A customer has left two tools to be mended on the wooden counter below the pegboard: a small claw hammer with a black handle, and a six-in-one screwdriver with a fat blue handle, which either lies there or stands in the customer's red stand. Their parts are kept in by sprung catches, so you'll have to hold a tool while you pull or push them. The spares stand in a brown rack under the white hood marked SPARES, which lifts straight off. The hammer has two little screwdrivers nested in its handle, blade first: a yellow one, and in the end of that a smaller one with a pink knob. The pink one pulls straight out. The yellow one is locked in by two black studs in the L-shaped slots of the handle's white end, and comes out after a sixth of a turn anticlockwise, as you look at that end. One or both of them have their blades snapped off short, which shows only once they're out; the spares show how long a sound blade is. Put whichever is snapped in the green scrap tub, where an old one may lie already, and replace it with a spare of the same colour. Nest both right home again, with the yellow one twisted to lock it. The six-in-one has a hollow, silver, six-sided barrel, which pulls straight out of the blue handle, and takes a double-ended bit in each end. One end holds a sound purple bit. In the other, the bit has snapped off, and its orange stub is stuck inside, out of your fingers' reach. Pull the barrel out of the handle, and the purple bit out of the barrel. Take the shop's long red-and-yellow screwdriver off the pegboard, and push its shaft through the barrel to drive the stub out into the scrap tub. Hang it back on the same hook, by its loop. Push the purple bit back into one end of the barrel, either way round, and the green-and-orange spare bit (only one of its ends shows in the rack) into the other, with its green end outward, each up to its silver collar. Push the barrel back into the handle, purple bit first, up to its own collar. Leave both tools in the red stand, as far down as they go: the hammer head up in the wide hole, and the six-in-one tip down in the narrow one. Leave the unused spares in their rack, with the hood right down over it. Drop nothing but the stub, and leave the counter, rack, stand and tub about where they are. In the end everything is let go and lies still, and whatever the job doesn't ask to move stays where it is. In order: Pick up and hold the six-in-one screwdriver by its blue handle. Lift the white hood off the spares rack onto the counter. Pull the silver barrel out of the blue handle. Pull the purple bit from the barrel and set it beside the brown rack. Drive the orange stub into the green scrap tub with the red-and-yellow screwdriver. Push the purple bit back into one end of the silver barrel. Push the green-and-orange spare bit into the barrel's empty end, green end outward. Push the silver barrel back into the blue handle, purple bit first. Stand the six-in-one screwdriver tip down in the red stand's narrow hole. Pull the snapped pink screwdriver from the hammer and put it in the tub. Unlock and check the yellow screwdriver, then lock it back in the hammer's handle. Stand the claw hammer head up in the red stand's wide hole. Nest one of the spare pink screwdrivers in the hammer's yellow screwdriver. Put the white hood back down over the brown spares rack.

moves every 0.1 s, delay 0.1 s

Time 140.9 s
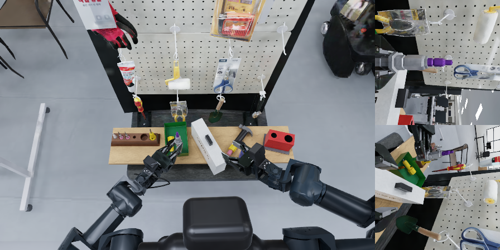C563 R533735343436538567572501569060e638703259 L486750356565500576576500435023e400739245

R530504498500502499500
R537507498499503498500
R524505499499502498500
R523508498498502498500
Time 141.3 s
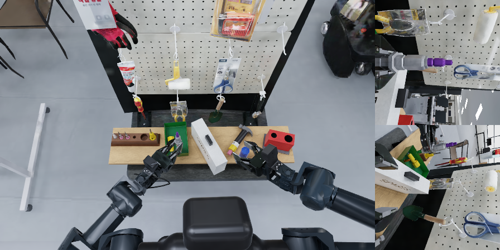C563 R544736342438539568574500567060e641687254 L486750356565500576576500435023e400739245

R530508499
R538512499499503498500
R524510499499503498500
R516519499
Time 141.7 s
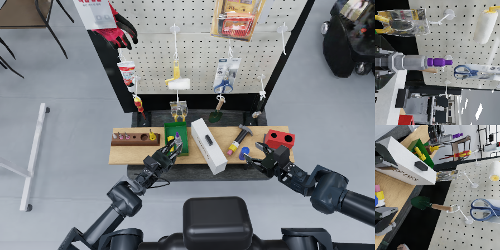C563 R555739342441540570576500565060e641675251 L486750356565500576576500435023e400739245

R516527501500501499500
R520534501
R512534502
R506537502
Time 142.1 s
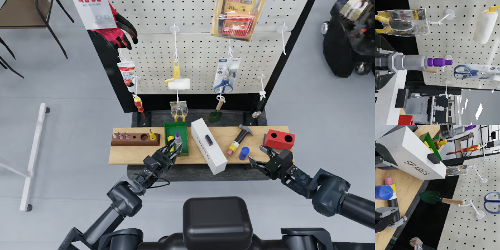C563 R560749342442541570577499564060e641679251 L486750356565500576576500435023e400739245

R502536502
R502525501
R502520501
R502519501
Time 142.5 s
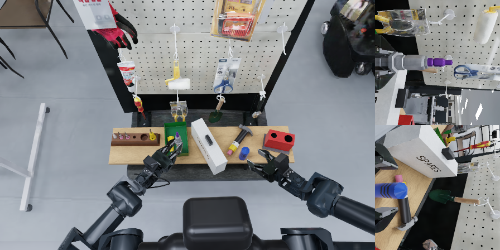C563 R561760343442541570577500564060e641690252 L486750356565500576576500435023e400739245

R502520501
R502516501
R502513500
R501511500
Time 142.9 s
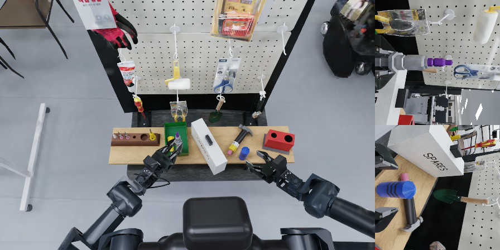C563 R561767344442541570577500564060e641696252 L486750356565500576576500435023e400739245

R501509500
R501509500
R501509500
R501509500
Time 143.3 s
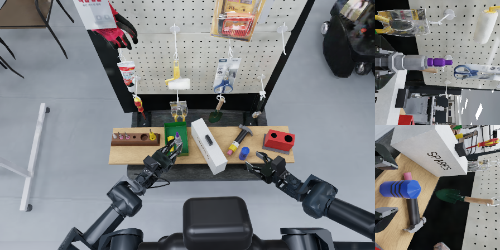C563 R561770344442541570577500564060e640699252 L486750356565500576576500435023e400739245

R501507500
R501504499
R501502499
R501502499
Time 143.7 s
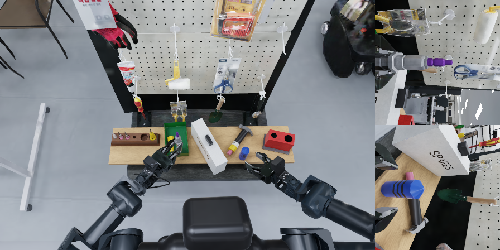C563 R561771344442541570577500564060e640702252 L486750356565500576576500435023e400739245

R501501499
R501501499
R501501500
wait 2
R495506507499502500500
R491510513
R490507516500502500500
R496502511
R497501509501502500500
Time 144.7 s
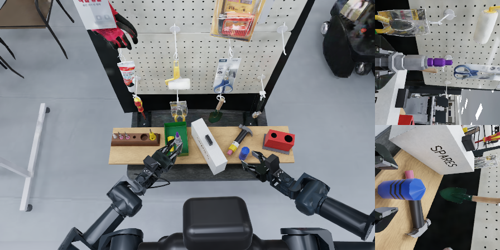C563 R558775348444543571579501562060e638708254 L486750356565500576576500435023e400739245

R497503510
R496503509
R497502508
R497502507501501499500
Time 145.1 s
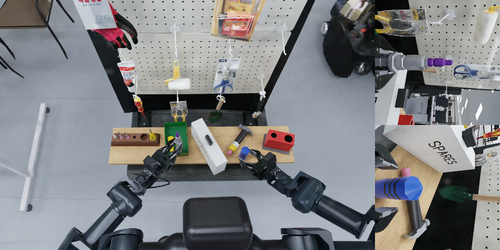C563 R556777351445542572580501560060e636712255 L486750356565500576576500435023e400739245

R497502507
R497502507500501500500
R498502506
R499500503500501500460
